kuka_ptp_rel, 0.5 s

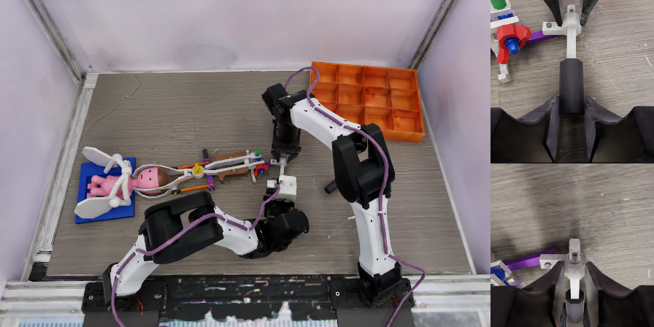R joints 27 126 99 -56 6 35, 380 -111 35, 17 -2 -98, -14 -99 0, 23. L joints -73 126 61 33 -61 -28, 271 -95 26, 96 -14 -26, -14 -99 0, 24. Camera -162 -9 962, 49 1 -87, -1 -100 -2

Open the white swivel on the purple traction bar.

R: GRIP(19.7)
L: PTP_REL {A1 1.53, A2 0.92, A3 1.26, A4 0.93, A5 1.34, A6 1.52}
L: GRIP(20.3)
